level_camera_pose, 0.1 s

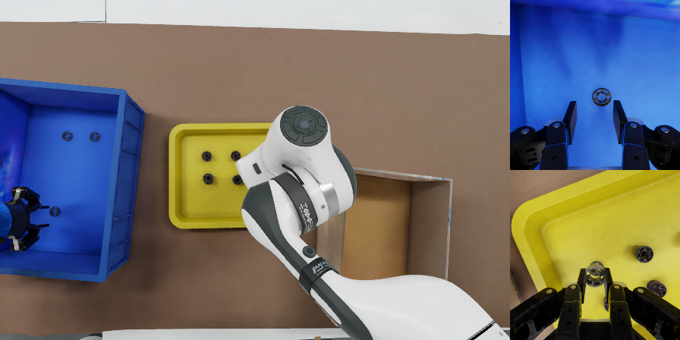R 66 796 39, -6 98 -18, -95 0 32, 25. L -475 809 -49, 0 100 0, -3 0 100, 40. Camera 862, 4 100 8, 100 -4 0
R517699260494598482405500532025 L381702238500600500497500600040

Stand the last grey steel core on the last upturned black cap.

R516700261494598482405500532000 L381703240500600499497501600040
